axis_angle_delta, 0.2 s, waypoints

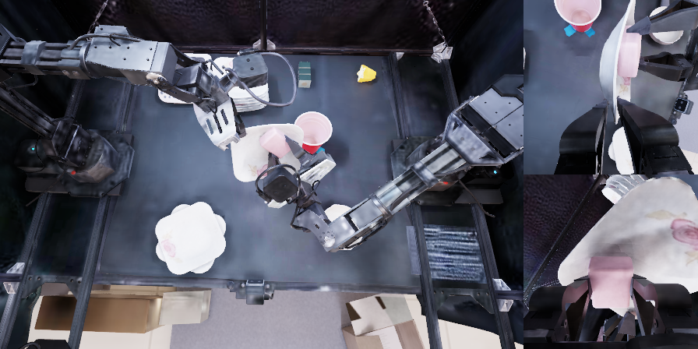R -41 -45 245, 89 42 -15, -42 70 -58, 35. L -30 33 284, 5 -43 -90, -92 -38 13, 8. Camera -314 -22 805, 35 2 -94, 3 -100 -1

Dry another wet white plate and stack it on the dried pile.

right position: 0.4 -2.1 1.1; rotation: -0.61 -0.48 -0.63 1.6; gripper: 0.0
left position: -0.2 0.1 -0.2; rotation: 0.43 0.44 -0.79 0.7; gripper: 0.0
